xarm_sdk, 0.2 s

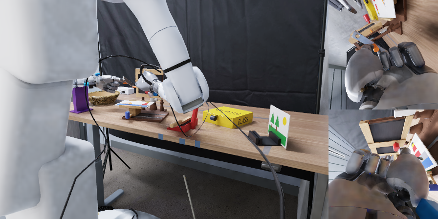R 458 62 149, 87 38 -32, 7 -73 -68, 37, tips -49 -142 236, -45 -186 236, -20 -146 137, 1 -147 132, 19 -153 122. L 520 242 167, 10 -99 -9, 92 13 -37, 14, tips -31 158 229, -31 181 231, -8 146 136, 12 148 131, 31 154 121. Camera -554 -615 336, 85 48 -23, 50 -87 1
right.set_servo_cartesian([457.7, 61.8, 149.2, -115.0, -41.4, -48.9])
right.set_gripper_position(333)
right.move_thumb(-49.0, -142.5, 236.3)
right.move_index(-44.6, -185.7, 235.9)
right.move_middle(-20.3, -145.7, 137.0)
right.move_ring(0.6, -146.8, 132.2)
right.move_little(19.5, -153.4, 121.9)
left.set_servo_cartesian([519.5, 241.6, 167.3, -103.8, 67.8, 173.1])
left.set_gripper_position(125)
left.move_thumb(-31.5, 157.7, 229.4)
left.move_index(-31.3, 181.1, 231.0)
left.move_middle(-7.9, 146.2, 136.5)
left.move_ring(12.5, 147.8, 130.6)
left.move_little(31.0, 153.5, 120.7)

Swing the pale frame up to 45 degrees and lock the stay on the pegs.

right.set_servo_cartesian([461.5, 65.1, 143.6, -113.9, -39.4, -49.7])
right.set_gripper_position(359)
right.move_thumb(-48.9, -142.7, 236.2)
right.move_index(-44.5, -185.5, 235.8)
right.move_ring(0.5, -146.8, 132.2)
left.set_servo_cartesian([501.9, 237.1, 170.5, -117.4, 75.3, 161.2])
left.set_gripper_position(0)
left.move_thumb(-31.6, 157.5, 229.4)
left.move_index(-31.2, 181.0, 231.0)
left.move_middle(-7.9, 146.3, 136.3)
left.move_ring(12.4, 147.8, 130.5)
